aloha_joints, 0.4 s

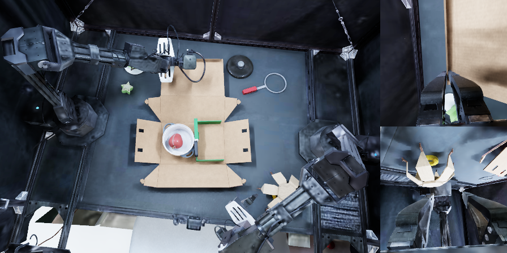R joints 44 39 -25 -5 126 -1, -235 -200 124, 58 -52 -64, 70 71 6, 49. L joints 26 6 31 51 41 -15, 270 153 78, 60 -9 -80, -80 -9 -59, 3. Camera -243 30 897, 29 2 -96, 10 -99 1
[0.450, 0.110, 0.545, 0.888, 0.719, -0.269, 0.05, 0.762, 0.683, -0.444, -0.090, 2.192, -0.020, 0.76]

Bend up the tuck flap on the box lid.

[0.448, 0.112, 0.545, 0.891, 0.723, -0.271, 0.00, 0.823, 0.673, -0.450, -0.063, 2.223, -0.025, 0.78]
